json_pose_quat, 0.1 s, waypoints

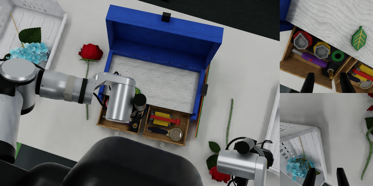R 271 -402 116, 25 -44 -86, 8 89 -44, 38. L 272 74 114, 0 0 -100, 57 -82 1, 45. Camera 168 -9 1071, 19 6 -98, 30 -95 0
{"right": {"position": [0.271, -0.402, 0.116], "rotation": [0.134, 0.010, 0.964, -0.229], "gripper": 0.038}, "left": {"position": [0.272, 0.074, 0.114], "rotation": [0.003, 0.954, 0.301, 0.001], "gripper": 0.045}}

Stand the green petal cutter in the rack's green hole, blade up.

{"right": {"position": [0.226, -0.415, 0.097], "rotation": [0.092, 0.105, 0.974, -0.177]}, "left": {"position": [0.272, 0.073, 0.115], "rotation": [0.001, 0.954, 0.299, 0.002]}}
